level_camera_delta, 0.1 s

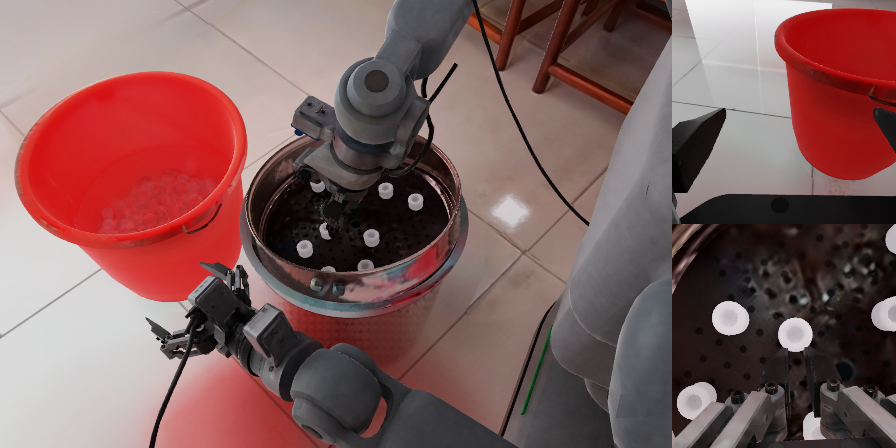R -4 764 521, -15 99 6, 49 2 87, 12. L -224 715 390, -76 29 58, 60 -4 80, 101. Camera 1078, 0 82 57, 100 0 0

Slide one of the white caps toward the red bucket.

R489502507500500500499
